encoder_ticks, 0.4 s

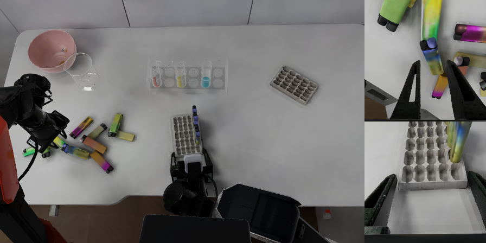R joints 69 127 -42 -51 -55 32, 277 10 14, 92 14 -36, 14 -99 -1, 77. L joints 9 111 -78 56 -3 -50, 294 361 63, -1 -3 -100, 84 -54 1, 25. Camera 8 -15 868, 40 5 -92, 3 -100 -4
2835,3497,1566,1468,1422,2415,77,2148,3309,1161,2688,2019,1481,25

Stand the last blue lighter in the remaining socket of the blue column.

2835,3497,1566,1468,1422,2415,66,2152,3312,1185,2662,2019,1309,25
